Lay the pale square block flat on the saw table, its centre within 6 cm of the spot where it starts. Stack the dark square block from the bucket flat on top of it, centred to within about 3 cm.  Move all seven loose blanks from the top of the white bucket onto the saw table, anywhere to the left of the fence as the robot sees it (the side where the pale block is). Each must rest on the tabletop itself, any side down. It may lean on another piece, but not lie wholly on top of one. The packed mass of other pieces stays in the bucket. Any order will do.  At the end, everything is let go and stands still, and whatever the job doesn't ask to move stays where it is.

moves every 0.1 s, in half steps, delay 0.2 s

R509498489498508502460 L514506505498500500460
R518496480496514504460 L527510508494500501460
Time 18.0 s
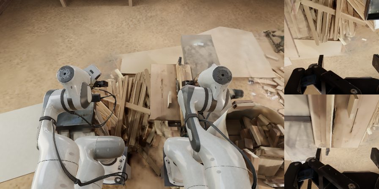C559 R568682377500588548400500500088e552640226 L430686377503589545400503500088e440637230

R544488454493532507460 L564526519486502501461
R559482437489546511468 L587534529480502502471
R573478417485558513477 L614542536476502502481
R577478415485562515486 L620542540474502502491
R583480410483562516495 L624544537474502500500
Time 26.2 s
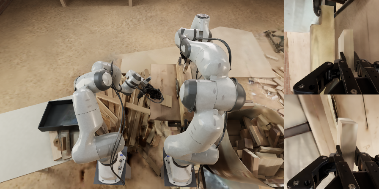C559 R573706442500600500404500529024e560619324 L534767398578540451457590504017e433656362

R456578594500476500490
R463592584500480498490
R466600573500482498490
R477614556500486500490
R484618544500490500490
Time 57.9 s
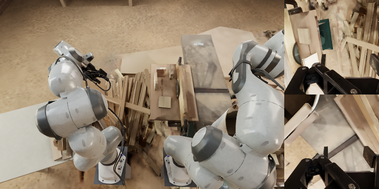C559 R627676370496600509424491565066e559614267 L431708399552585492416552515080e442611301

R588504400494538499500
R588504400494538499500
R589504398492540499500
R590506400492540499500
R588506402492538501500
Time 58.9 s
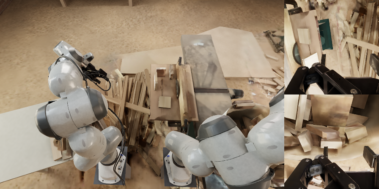C559 R674681317501600500486500599066e561613271 L431708399552585492416552515080e442611301

R504514500
R502506498
hold
hold
hold
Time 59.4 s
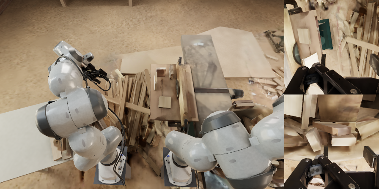C559 R677685315500600500489500599066e563612274 L431708399552585492416552515080e442611301

R500516498
R500534500
R500554502500502500500
R500560502
R502552500
R502540500
R502518498502500500460
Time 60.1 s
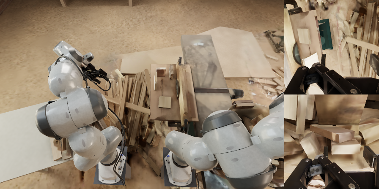C559 R676697315500600499490501599066e564612274 L431708399552585492416552515080e442611301

R500506500502500500460
R500500500500500500460
R500500500500500502460
R500500500500500502460
R500500500500500500460
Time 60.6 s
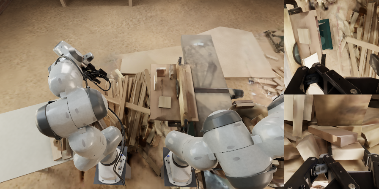C559 R676699315500600500490500599053e564612275 L431708399552585492416552515080e442611301

R500500502500500500460
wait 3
R500486500
R500472500
R500446500
R498430500
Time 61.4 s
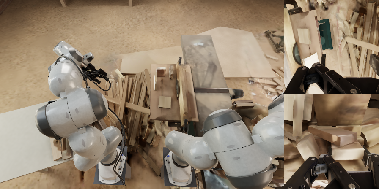C559 R677697315500600500490500599053e564612275 L431708399552585492416552515080e442611301

R487414509
R474410520500502500490
R446430549
R425454565498504500490
R407484582
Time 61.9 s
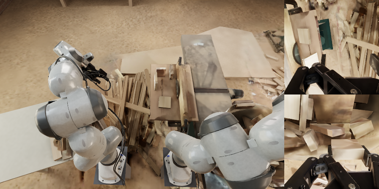C559 R673678318500600501491499600053e561613272 L431708399552585492416552515080e442611301

R403496585
R403502585
R403502585500502500490
R403500587
R401500589500504500490
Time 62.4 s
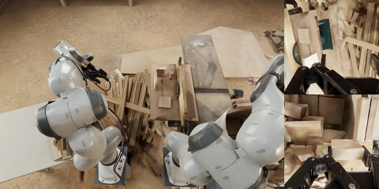C559 R647674342500600500492500600053e554614267 L431708399552585492416552515080e442611301

R401500589
R401500587
R403504587
R405506587502502500490
R405516589
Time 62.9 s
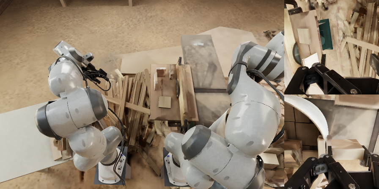C559 R623675363500600499494501600053e552613268 L431708399552585492416552515080e442611301

R407522588500504500490
R407532588
R409538588
R413550584
R415556580500504500490
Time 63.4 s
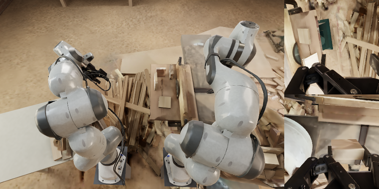C559 R596681388500600500496500600053e553612277 L431708399552585492416552515080e442611301

R418566577
R420572577
R422576575
R422576575502504500490
R422574575
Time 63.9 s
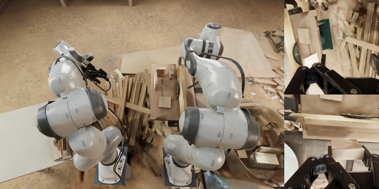C559 R576697406500600499497501600053e554611290 L431708399552585492416552515080e442611301

R422574573
R424576575
R426576575500502500490
R428582573
R432586568500502498490
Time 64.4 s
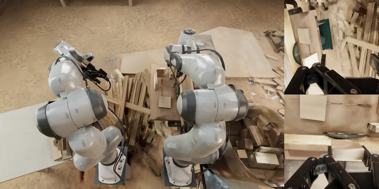C559 R555718425500600500499500600053e555614311 L431708399552585492416552515080e442611301

R443598559
R450606553
R467618539
R475622530502502500490
R487614517
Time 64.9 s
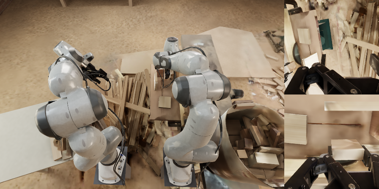C559 R539744440500600499500501600053e554625334 L431708399552585492416552515080e442611301

R495602510
R501566506
R500540504
R500510502
hold
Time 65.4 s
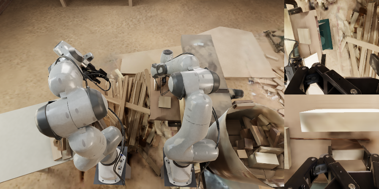C559 R537769443500600500501500600053e553636347 L431708399552585492416552515080e442611301

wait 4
R500506502
R500512502
R500516502
R500514502
R500510502
R500508500
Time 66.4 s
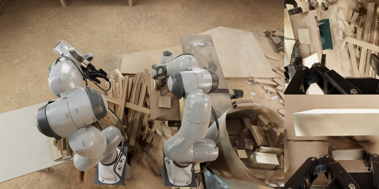C559 R537772443500600500501500600053e552637349 L431708399552585492416552515080e442611301

R500506500
R500502502
R498500502500500500514
R498500500498500500514
R500502500498500500514
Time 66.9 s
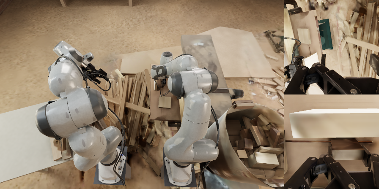C559 R537773443500600500501500600053e552638349 L431708399552585492416552515080e442611301

R500500500500500500508
hold
hold
hold
hold
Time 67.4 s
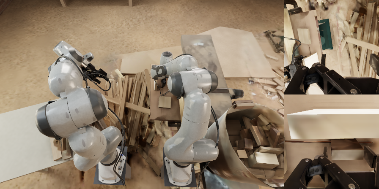C559 R537774443500600500501500600067e552638349 L431708399552585492416552515080e442611301

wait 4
R500486500
R500472500
R500434500
R500408498
R507380489
R516372481498498500500
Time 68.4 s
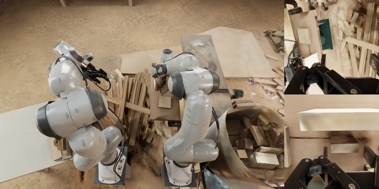C559 R537761443501600500501500600067e553632343 L431708399552585492416552515080e442611301

R533380463498494502500
R546390450498494502500
R562406432500492502500
R568414426500490500500
R571422421500490502500
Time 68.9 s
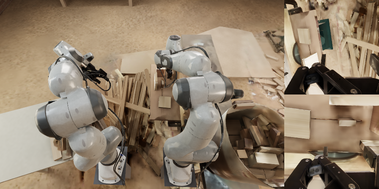C559 R547730433501600500496500600067e554619323 L431708399552585492416552515080e442611301

R572424423500490502500
R572422423500490502500
R571420421500490500500
R571420421500490500500
R574422423500490502500
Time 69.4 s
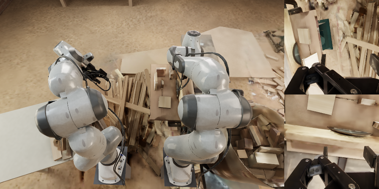C559 R566709413501600500487500599067e555612298 L431708399552585492416552515080e442611301

R576424423500490502500
R576424423500490500500
R577428419500490500500
R577432419500490500500
R585444414500490500471
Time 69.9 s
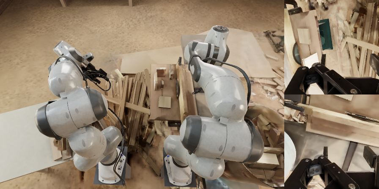C559 R584691395500600500479500598067e554611279 L431708399552585492416552515080e442611301

R585450414500490500471
R589462410500492500473
R590470408500492500483
R592482406500492500491
R592492406500492500500
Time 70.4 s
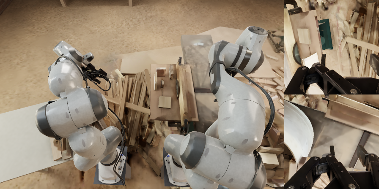C559 R609676369500600500471500596037e552615264 L431708399552585492416552515080e442611301

R592500406500492500500
R592504406500492500500
R594504405500494500500
R594504405500494500500
R594502407500492500500
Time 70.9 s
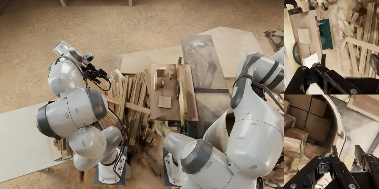C559 R630676346500600500465500594037e551617257 L431708399552585492416552515080e442611301

R594502407498492500500
R596502407498494500500
R596504407500494500500
R596504407500492500500
R598504405500492500500
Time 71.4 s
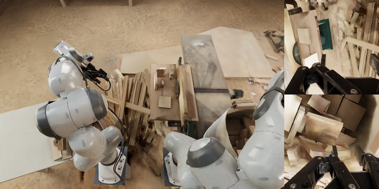C559 R655677321500600500460500592037e554617257 L431708399552585492416552515080e442611301

R587514420500494500500
R578524431500494500500
R545532462
R523530484
R504516504
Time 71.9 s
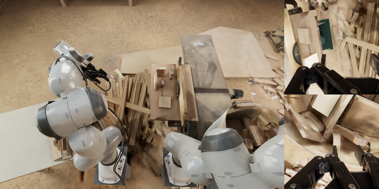C559 R675681299500600500455500589037e561615262 L431708399552585492416552515080e442611301

R504506502
R504496500
R504498500
hold
hold
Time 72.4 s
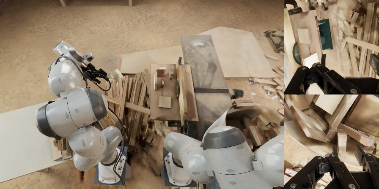C559 R677684298500600500455500589037e562615263 L431708399552585492416552515080e442611301

hold
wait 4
R500516500
R500534500
R500554502
R502558500
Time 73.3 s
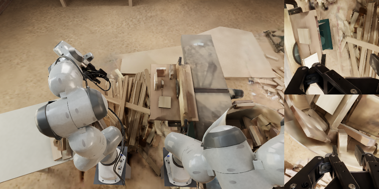C559 R677687298499600500455499589037e562615263 L431708399552585492416552515080e442611301

R502548498
R502538498
R500518500498500498463
R500506500498500498463
R500498500498500500466
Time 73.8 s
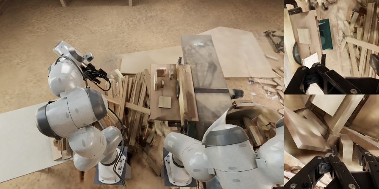C559 R677698299500600500455499589036e563615264 L431708399552585492416552515080e442611301

R500498498500500500475
R500500498500500500483
R500500500500500500484
R498500500500500500484
hold
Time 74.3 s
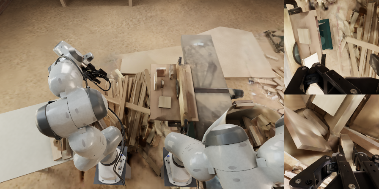C559 R677698298500600500455500589017e563615264 L431708399552585492416552515080e442611301

R500486500
R500472500
R498444500
R498430500500504500490
R487414511500508500490
R478412522500510502490
R450430553500510502490
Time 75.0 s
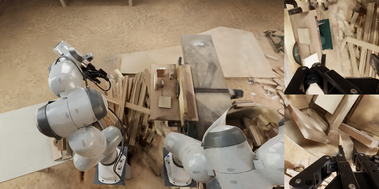C559 R677684299501600500457500590017e561615263 L431708399552585492416552515080e442611301

R432452574500510502490
R416484592500508500490
R414496594500508500490
R412504596500508500490
R412502598500508500490
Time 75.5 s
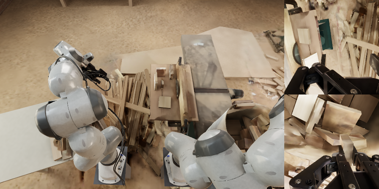C559 R662673316500600500464500593017e557616261 L431708399552585492416552515080e442611301

R412502598500508500490
R412502598500508500490
R412500598500508500490
R412500598500506500490
R414500598500506500490
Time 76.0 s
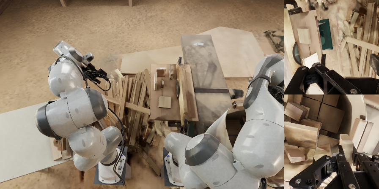C559 R639673342500600499470501595017e553616260 L431708399552585492416552515080e442611301

R414502600500508500490
R414510600500508500490
R416514600500508500490
R418526597500508502490
R418534597500508502490
